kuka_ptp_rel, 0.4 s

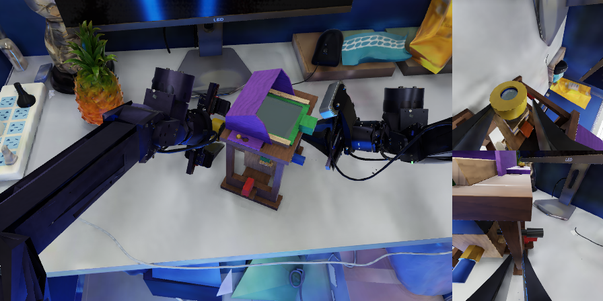R joints -15 118 61 17 -59 -37, 472 -273 70, 59 73 -36, 78 -63 0, 12. L joints -37 146 128 -26 16 -85, 510 -121 75, 38 -63 -68, 54 -44 72, 56. Camera 71 -12 607, 59 -15 -80, -25 -97 0

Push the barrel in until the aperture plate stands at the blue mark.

R: GRIP(0.0)
L: PTP_REL {A1 -0.07, A2 -0.11, A3 -0.25, A4 0.10, A5 0.00, A6 -0.10}
L: GRIP(35.7)
